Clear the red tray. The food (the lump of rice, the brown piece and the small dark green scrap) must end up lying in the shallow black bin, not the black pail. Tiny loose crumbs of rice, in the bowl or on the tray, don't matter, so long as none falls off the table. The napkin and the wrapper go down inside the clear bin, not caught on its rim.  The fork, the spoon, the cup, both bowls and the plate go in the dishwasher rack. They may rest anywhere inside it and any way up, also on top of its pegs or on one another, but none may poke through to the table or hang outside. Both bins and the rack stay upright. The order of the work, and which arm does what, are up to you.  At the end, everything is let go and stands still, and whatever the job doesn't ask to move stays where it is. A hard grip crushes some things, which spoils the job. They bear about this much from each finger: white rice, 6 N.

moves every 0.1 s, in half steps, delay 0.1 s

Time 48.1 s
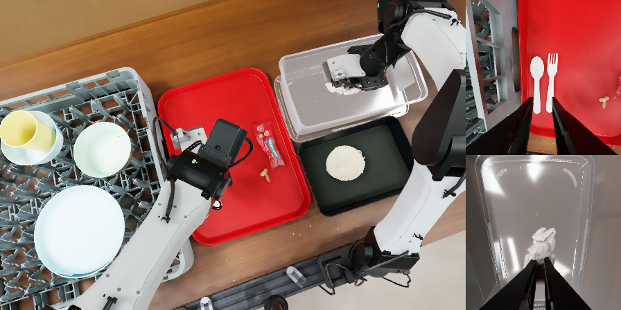C577 R569679335479598497479498598010 L481671277485597521594508533030

R520524499 L474534489493500510500
R520524499498502496490 L474534489493500510500
R520524499496502495490 L472534488493500510500
R520518499 L472532488493500510500
R520512499 L473526486493500510500
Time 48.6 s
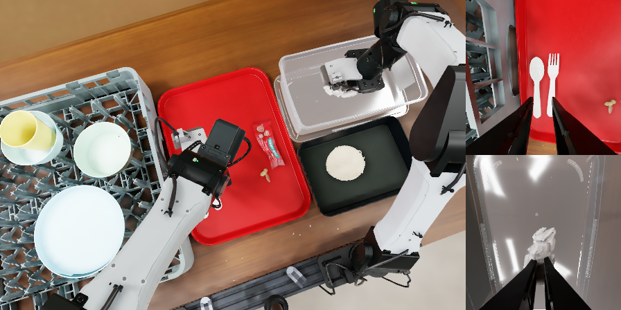C577 R569683335479598496479500598010 L480674278484597520594508532030

R520506502 L474522484493500510500
R520506502 L476520486493498510500
R519506501 L476520486494498508500
R519506501 L476520486494498508500
R519506501 L476518486494498508500
R519504501 L476518486494498508500
R519504501 L476518486494498508500
R517504500 L476518486494498508500
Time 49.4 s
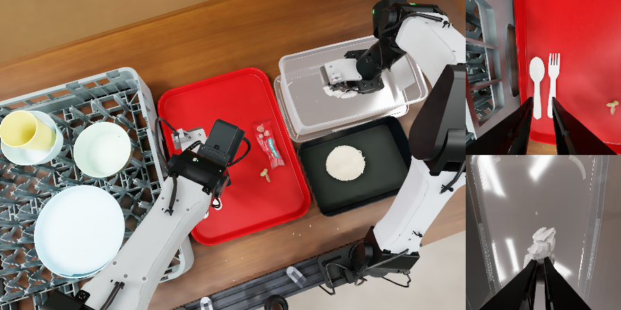C577 R569684335479598496479500598010 L480675278484597520594509532030

R517504500 L476518486494498508500
R517504500 L480514491495498507500
R516504501 L487510494497500505500
R516504501 L492506497
R512504501 L495504497
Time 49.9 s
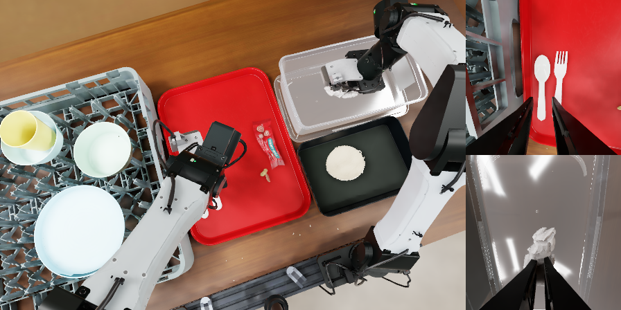C577 R570684335480598496479500598010 L477676277482597518594512532030

R509504501 L495504497
R509502501 L495504497
R507502500 L497504498
R507502500 L497502498
R509502501 L497502498
R507502500 L497502498
R507502500 L497502498
R507502500 L497502498
R507502500 L497502498
R507502500 L497502498
R507502500 L497502498
R506502499
hold
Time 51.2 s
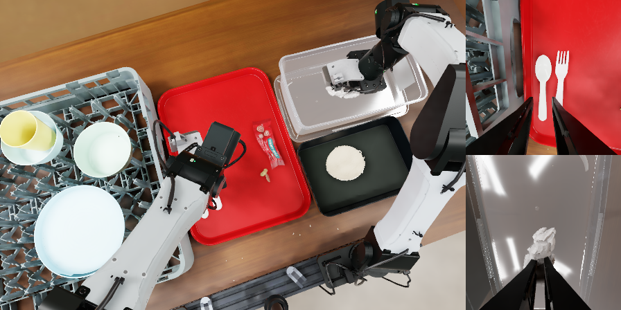C577 R571684335481598496480500598010 L477677276481597518594513532030

hold
hold
R500504500500500500536 L496520499
R502506501500500500536 L491538499500498500500
R501506498500500500536 L490550498
R501504498500500500514 L490550498
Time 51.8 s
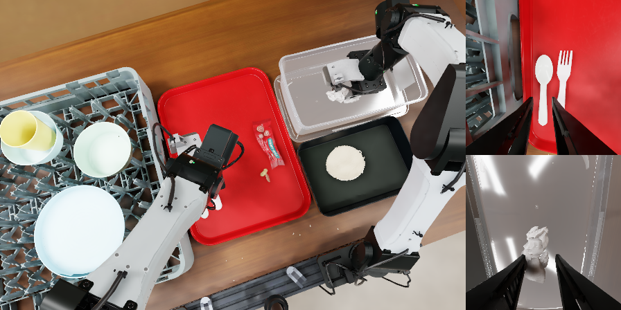C577 R571684335481598496480500598048 L476681276481597518594513533030

R501502498499500502508 L494538501499498502500
L497530500
L500520503
L500514503
L500506503503500500493
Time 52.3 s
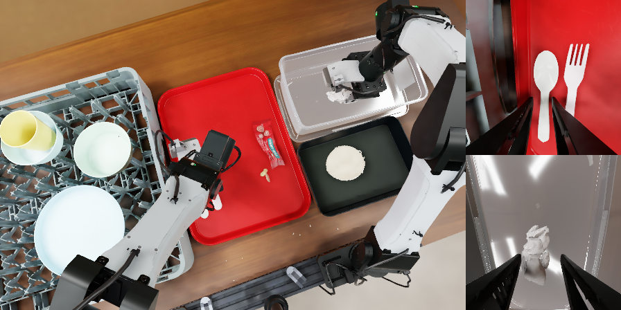C577 R571685335481598496480500598059 L475688276480597516593514533030

R498498503 L500502503503500500493
R498498503 L500500503503500500486
R498498503 L501498506503500500489
R498496503 L502498504501500498490
R498496503 L504498505501500498494
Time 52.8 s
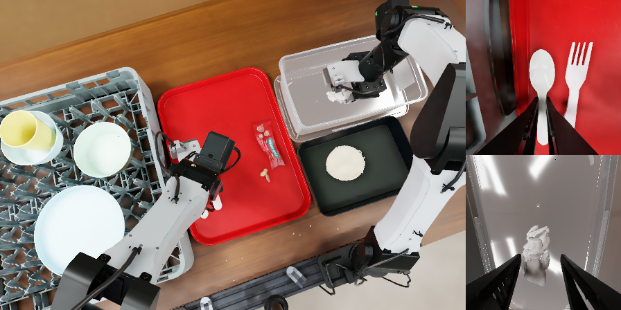C577 R571685335481598495480500598059 L474689275480597516593514533013

R498482503502502501500 L504498505501500498489
R498468503502506501500 L504500505503500500489
R491440499503514502500 L504500505501500498490
R483414500508524503500 L504500505
R479400505512528504500 L504500505
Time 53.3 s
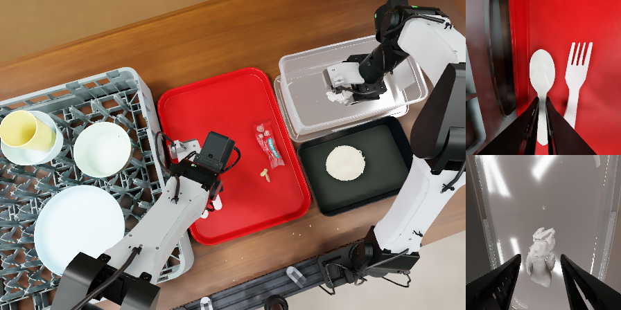C577 R571685332480598492482505598059 L474689275480597516593514533012

R467376499517536504500 L505470506505498496490
R455368484514542508500 L507442507508496496490
R446370469511548508500 L508394510513492495490
R434376461510550510500 L511350520523490492490
R433390456508552510500 L504322529534488490490
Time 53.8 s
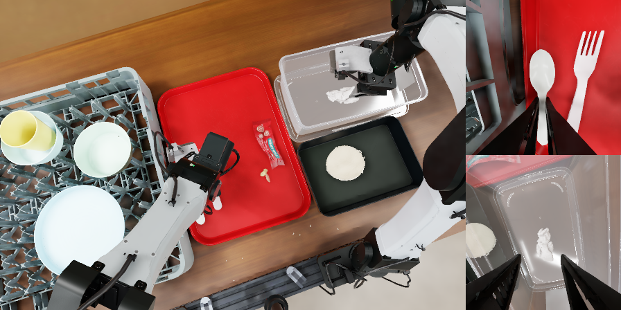C577 R567665330479598503504497600059 L473684272478597512593517533012

R434400451506554512500 L491322520534486490490
R442420454504550512500 L474352506527486492490
R448438459502544511500 L466378500525484493490
R453450462500540510500 L462394495521486495490
R463464469501530508500 L474416499518490495490
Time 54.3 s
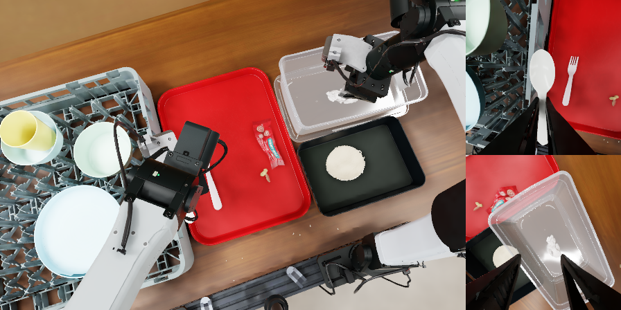C577 R558650323477597513532494595059 L468658271479596520591511540012

R459464464501532508500 L466422496518490495490
R454466458504538508500 L455424488515488496490
R456466465507534507500 L459432489513490495490
R455470459507540507500 L456434486515492496490
R454480458508546506500 L449440482512492496490
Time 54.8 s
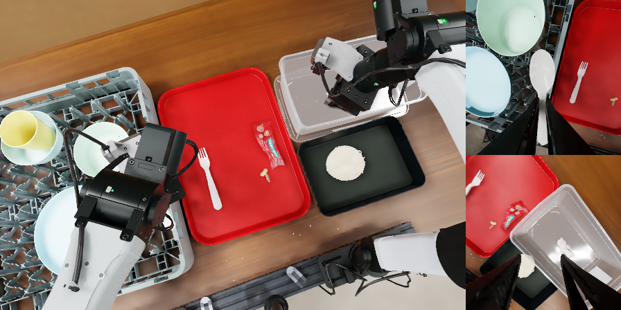C577 R550647317476596517549496587059 L459649267477595521587510548012

R446490448505550506500 L437448471509490497490
R447496446505554506500 L434456466509492497490
R452502447506558509500 L434468461507492497490
R453508448506560509500 L434480454501494498490
R456510447506562509500 L437488454498494496490
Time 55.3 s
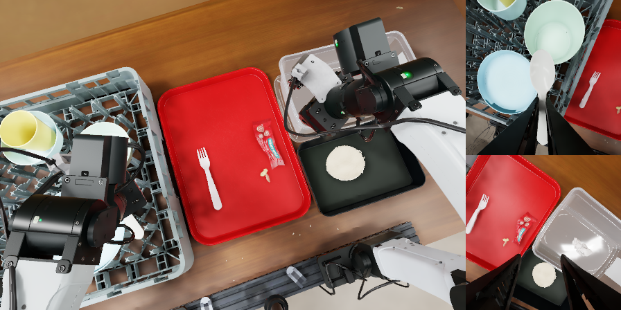C577 R539649307479594526569495572059 L443643262474594521581510558012

R457512450506562509500 L439490455498494496490
R460518455507562507500 L440490456501496496490
R463522462507562507500 L440488456501496496490
R474536477507556507500 L440494456501496496490
R481546492510552507500 L439500458500496497490
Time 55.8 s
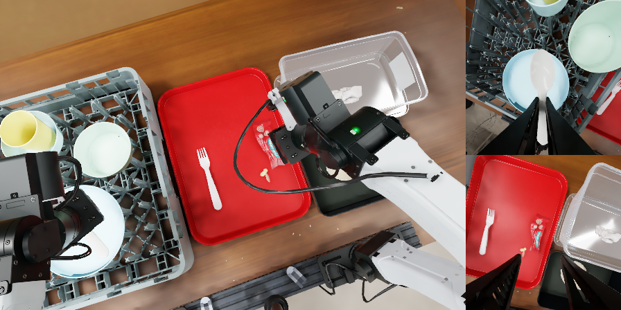C577 R527656297484593532587498549059 L426643252472595514575512565012

R487554498508546506500 L444504461500498497490
R493558500506536502500 L461518475502500497490
R501554506504526501500 L479528485503502495490
R504542508504520501500 L492534490502502494490
R502524504503512500500 L500518497503502495490
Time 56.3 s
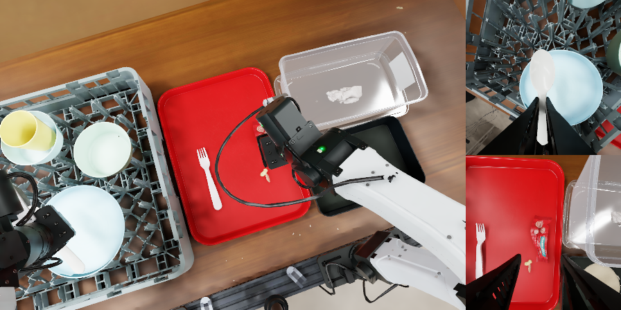C577 R524667297488592538595500530059 L415648245472596508571515569012

R503518502503510500500 L505516503503502495490
R501516506504508501500 L507518507503502495490
R502518504506508499500 L508522506503500495490
R503518502504508498500 L508520503503500495490
R502514504504508498500 L508516503503500495490
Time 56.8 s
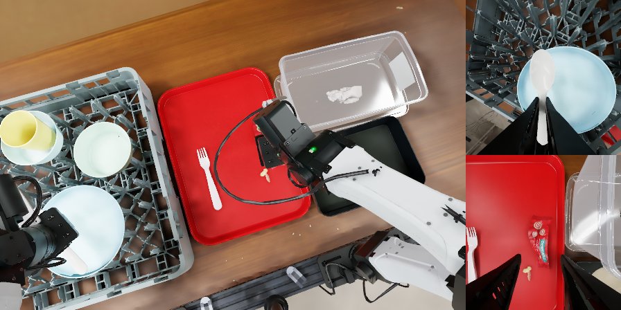C577 R524673298489592538596500527059 L414653244473596507571515569012

R502512504504508498500 L508514506505498493490
R502510504504506501500 L507516507505498493490
R502510501504506501500 L507516507505498493490
R503506500503506500500 L508510506503500495490
R503504500504506498500 L508504506505500496490
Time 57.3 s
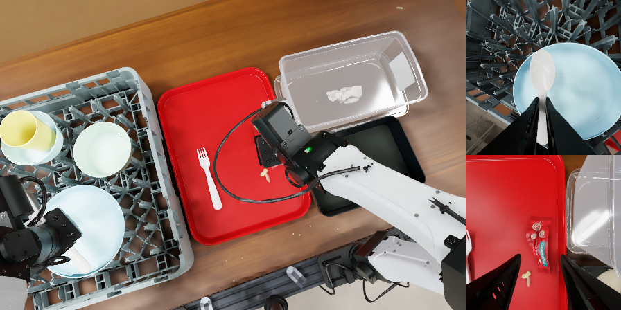C577 R524676299490592539597500525059 L414657244474596505571515569012

R502498501504504498500 L507500507505500496490
R502496501506504499500 L507498507505500496490
R502496501 L507498507507500497490
R502496501 L507496507507500497490
R503496500 L507496507507500497490
R503496500 L507496507507500497490
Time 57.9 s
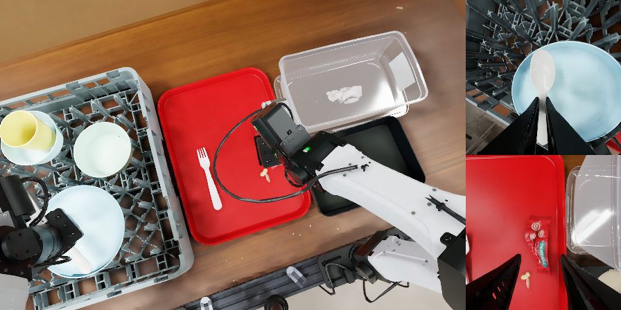C577 R524676299491592539597500524059 L414658244474596505571515569012

R503496500 L507496507507500497490
R502494501 L507496507507500497490
R502494501 L507496507507500497490
R502494501 L507496507507500497490
R502494501 L508496506505500496490
R502494501 L507494505
R500494500 L505494503
R498494499 L503494502
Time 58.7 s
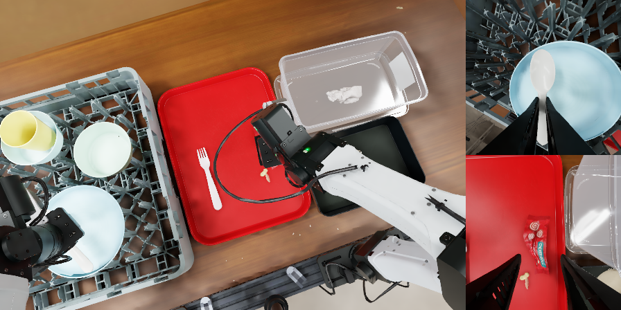C577 R524677299492592539597499523059 L415658244475597506571514569012

R497494500 L502494501
R497494500 L502494501
R497492500 L500494503
R496492499 L500494503
R496492499 L502494501
R496492499 L502494501
R497494500 L502494501
R497492500 L500494503
R491514509 L503508507503498500506
R486534517502502501500 L502522511
R487556515 L505530511
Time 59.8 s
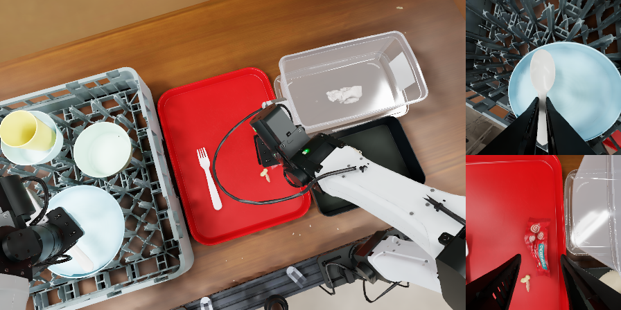C577 R523677300491590542597500522059 L415658245475597507571513569012

R494568508495504497500 L507534507
R496554502495502497500 L507528505
R496540499 L506522502
R492524497 L506514502498500499514
R489518495 L505510503
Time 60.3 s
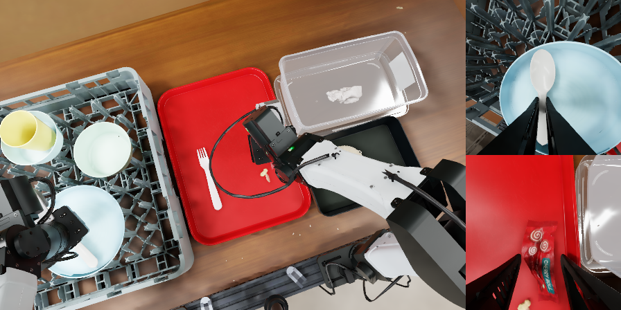C577 R521687302492591541598499521059 L414663246475597508570512570014

R488512496498500499495 L505508503498500499508
R490508498500500500495 L505506503
R492504501500502500492 L505506503
R493502503500502500492 L505508503
R496504502500500500492 L505504503
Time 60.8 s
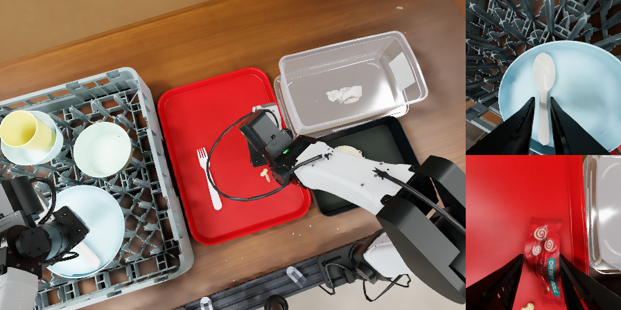C577 R520688301492591541598499521050 L414663246475597508570512570025

R495502504500500500492 L506502502
R495502504500500500492 L513474506498504499500
R496504502500500500492 L519446508500506497500
R496474502500496500492 L538416529504512498500
R496444502500492500495 L555396551513516499500
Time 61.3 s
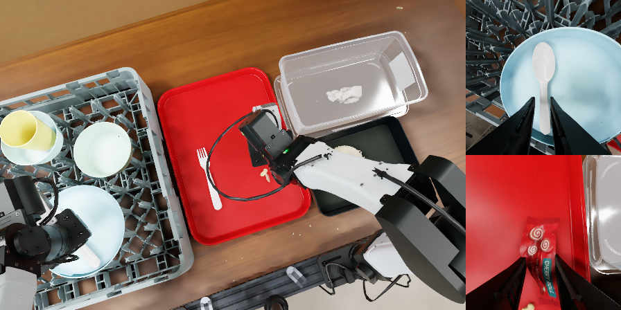C577 R520688301492591541598499521040 L417660244478597503572514568025

R493414507502488501495 L559412551514514500500
R480390518507484507506 L551434543514508500500
R473380525509482511500 L543452533511504498500
R475408522508484510500 L530462523508502499500
R488412524506480509500 L532468525508502499500
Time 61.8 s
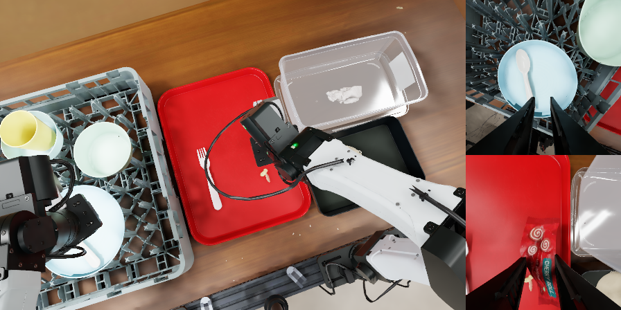C577 R521675300493592538596496526040 L427648251479597509579511560025

R500410524503476507500 L538474526508504499500
R505392531504472508500 L544476531507506497500
R493408531508474510500 L533478523506502499500
R502416533508466510500 L538484526504502498500
R518422534504460508500 L545490529504504498500
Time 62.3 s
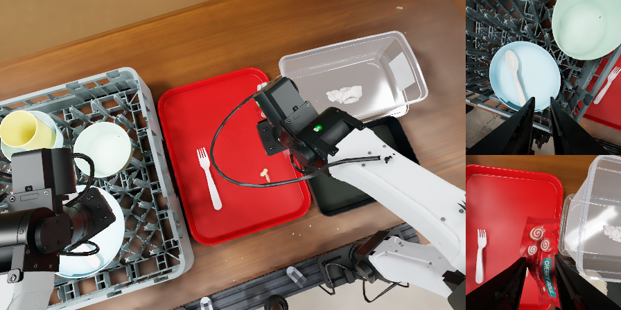C577 R523662303489592537593497537040 L434646254481597513582509557025

R519422535504460508500 L545492529504504498500
R522422542508452510500 L552496531504506498500
R528428544505444511500 L560500537505506496500
R539440549505438511500 L566506541505508496500
R536450554508432510500 L568510545507506497500
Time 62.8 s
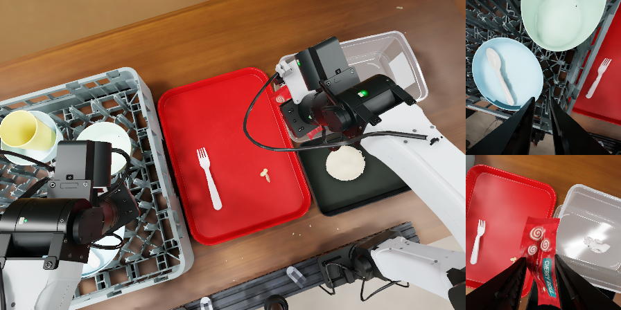C577 R533652310481593532584498554040 L445647258483598513586508551025

R535476551504428508500 L568514542508506496500
R536492550504428508500 L568514542508506496500
R537498552506428509500 L567518540505506496500
R537502552508428510500 L570522536502506497500
R538506553509428511500 L571522538503508495500
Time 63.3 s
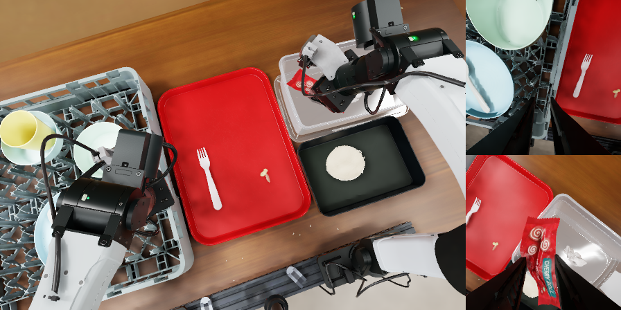C577 R545652320471593521561501580040 L458653265486598517590506544025

R542512556511428512500 L572518540506508495500
R542518556511430512500 L571514542506508495500
R542522556512432514500 L573516541505508496500
R535536548512440514500 L569526541505508496500
R527550541514446512500 L566534541505508496500
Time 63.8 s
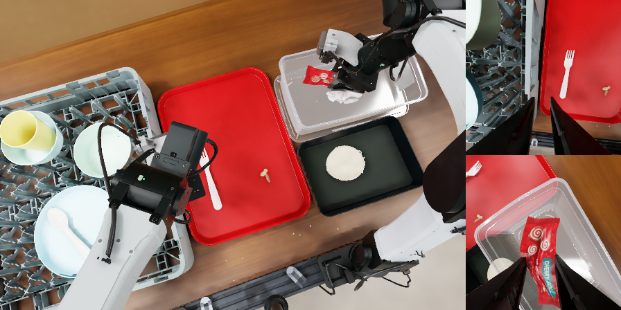C577 R556659330463593506527504596040 L471659271489598519593504537025

R522554532511452512500 L560536537503506495500
R510554524509464511500 L547540530503506495500
R505548518509474511500 L535538527503504495500
R498540513508482510500 L525538517
R498528503503488509500 L517534504
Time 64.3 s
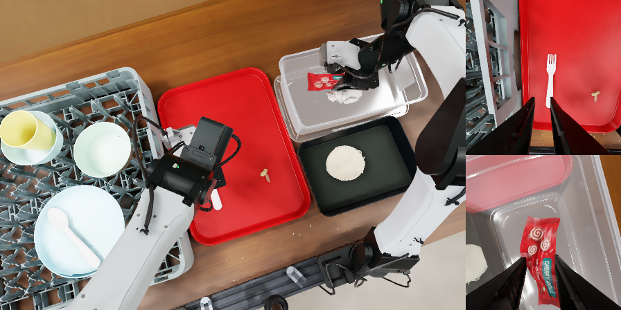C577 R560671335462592501504501600040 L480667278493597523595499533025

R496532495498492510500 L511536498494504501500
R496532495498494510500 L510534500
R498534496498496510500 L508534499
R496532495496496509500 L508532496496504502500
R496528495496496509500 L508530496496504502500
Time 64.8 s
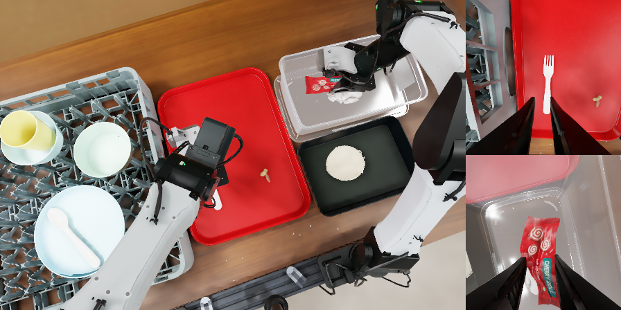C577 R560676335461592500499499600040 L481672279493597523595499532025

R496526495498496510500 L507528497496504502500
R496526495498496510500 L507528497496504502500
R496526495496496509500 L505528496496506502500
R496520495496498509500 L506524495494506501500
R498514496498498510500 L505518493494504501500
